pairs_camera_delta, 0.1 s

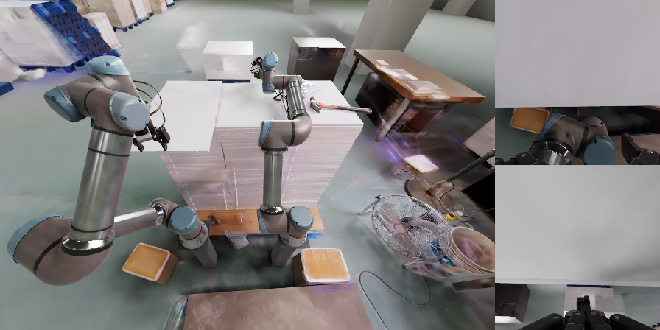R 99 -618 1218, -9 -19 98, -99 7 -7, 1. L -369 -60 679, -1 65 76, 100 0 2, 88. Camera 567, 1 -66 -75

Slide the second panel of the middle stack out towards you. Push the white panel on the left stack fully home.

R: position x=-1 y=-2 z=+5 rotation rx=+0.0 ry=-0.2 rz=-0.1 grip=-1 | L: position x=+0 y=+0 z=+0
